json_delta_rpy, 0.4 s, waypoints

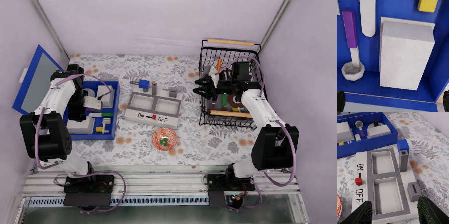R 352 -151 248, 33 85 -42, 93 -36 0, 39. L 294 365 136, 5 20 -98, -99 -11 -7, 87. Camera -165 8 937, 50 -4 -87, -2 -100 4

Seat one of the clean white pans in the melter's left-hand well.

{"right": {"position": {"x": -1.0, "y": 0.4, "z": 0.0}, "rotation": {"roll": -0.2, "pitch": 0.4, "yaw": -0.5}, "grip": 0.43}, "left": {"position": {"x": -9.8, "y": 14.2, "z": -26.0}, "rotation": {"roll": 2.1, "pitch": 4.0, "yaw": -4.1}}}
